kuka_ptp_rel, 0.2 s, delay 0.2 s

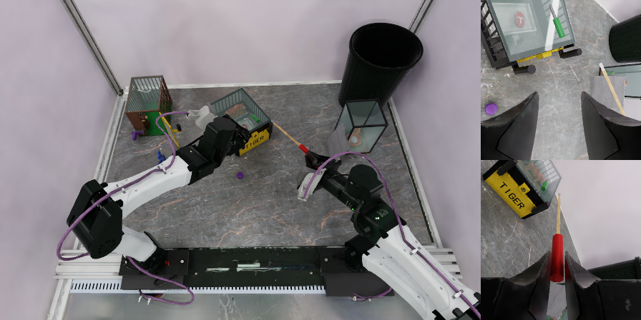R joints 29 31 22 0 -12 -57, 244 -162 236, 75 65 -13, 46 -35 82, 13. L joints -44 83 58 -5 -25 -62, 343 34 207, 85 -24 -46, 15 -74 66, 45. Camera -176 1 949, 50 4 -86, 0 -100 -4

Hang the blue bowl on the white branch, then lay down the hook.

R: PTP_REL {A1 3.84, A2 8.46, A3 0.57, A4 11.17, A5 6.14, A6 7.13}
R: GRIP(0.0)
L: PTP_REL {A1 2.05, A2 -0.63, A3 -4.04, A4 7.65, A5 3.49, A6 -4.56}
L: GRIP(45.5)
